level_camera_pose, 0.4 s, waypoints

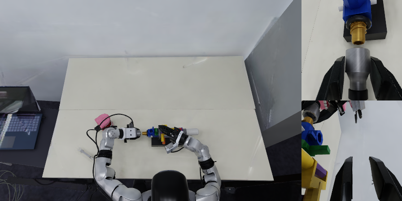R 36 940 332, -87 7 49, -9 -100 0, 22. L -80 1060 343, 75 63 19, 4 25 -97, 30. Camera 1138, -1 89 45, 100 1 0
R509735333413507549491400500022 L480765336575563519504525403030

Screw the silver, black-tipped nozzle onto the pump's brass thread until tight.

R509735333413507549491400499021 L481765335576562518503525403000
